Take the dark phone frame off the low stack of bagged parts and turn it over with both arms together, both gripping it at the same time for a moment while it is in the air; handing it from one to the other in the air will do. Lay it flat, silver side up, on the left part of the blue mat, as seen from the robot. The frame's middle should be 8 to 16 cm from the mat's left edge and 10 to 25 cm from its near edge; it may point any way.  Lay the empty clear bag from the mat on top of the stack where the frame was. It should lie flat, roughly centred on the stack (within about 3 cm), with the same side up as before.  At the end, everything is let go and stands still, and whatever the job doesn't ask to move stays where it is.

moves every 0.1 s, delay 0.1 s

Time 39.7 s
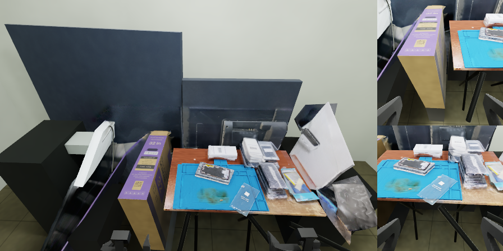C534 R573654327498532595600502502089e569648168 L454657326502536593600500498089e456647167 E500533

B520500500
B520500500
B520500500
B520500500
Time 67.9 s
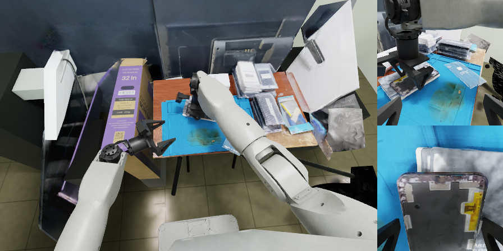C562 R512694367500600501519500598089e559630270 L482659325587509548548493413089e426641191 E493562

R500500500
R500500500
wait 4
R501501499500500500495
R501500499500500500495
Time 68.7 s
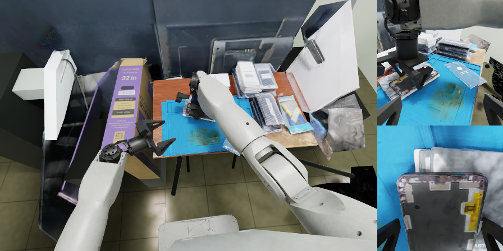C562 R512694368500600501519499598088e559630270 L482659325587509548548493413089e426641191 E493562

R500500499500500500492
R500500498500500500492
R500500498499500500492
R500500498499500500492
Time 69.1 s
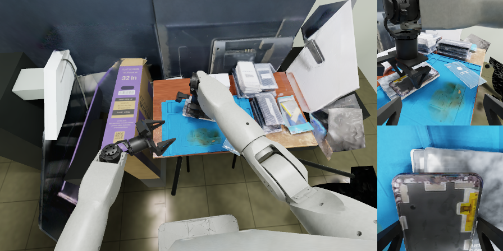C562 R512694368500600502519498598077e559630270 L482659325587509548548493413089e426641191 E493562

R500499498499500500492
R500499498499500500492
R501499499500500500495
R500499499500500500495
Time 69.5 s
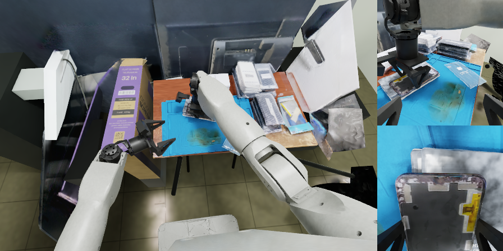C562 R512694368500600501519499598074e559630270 L482659325587509548548493413089e426641191 E493562

R500496499500500500506
R500493499
R500486500
R501480504
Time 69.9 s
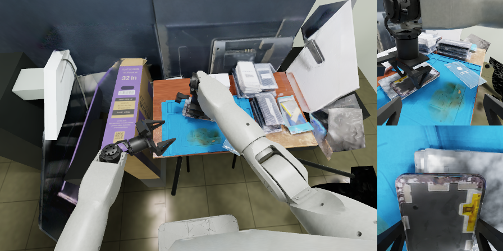C562 R511694366499600499519501598074e559630270 L482659325587509548548493413089e426641191 E493562

R501481507
R501485509503500499500
R501489508
R501491507
